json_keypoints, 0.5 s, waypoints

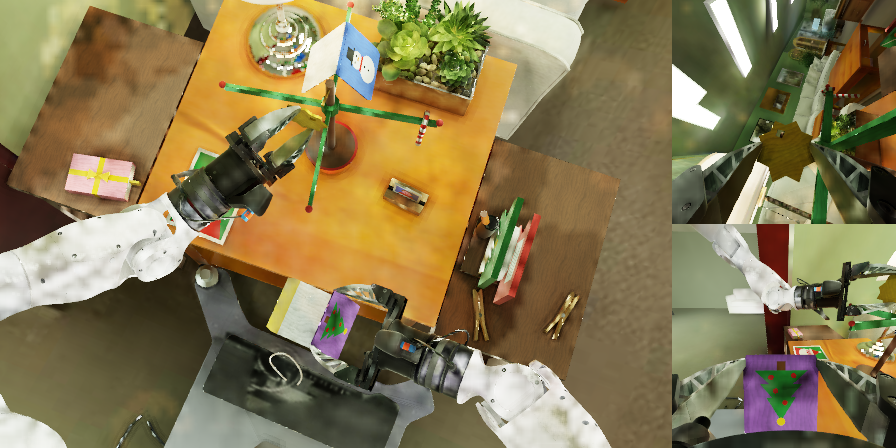R 311 -15 225, 0 96 -29, 100 0 -1, 95. L 558 144 309, 85 -50 16, -1 -32 -95, 59. Camera 224 -60 1336, 20 9 -98, 39 -92 0
{"right": {"points": [311.5, -130.3, 259.1, 253.9, -15.2, 225.2, 369.1, -15.5, 224.3]}, "left": {"points": [456.1, 204.5, 289.9, 557.6, 131.4, 271.5, 558.3, 156.6, 346.8]}}

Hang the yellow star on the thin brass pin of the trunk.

{"right": {"points": [311.7, -130.3, 259.3, 274.3, -15.2, 225.1, 348.8, -15.4, 224.5]}, "left": {"points": [469.3, 201.2, 285.0, 570.9, 134.6, 287.0, 571.1, 147.1, 323.4]}}
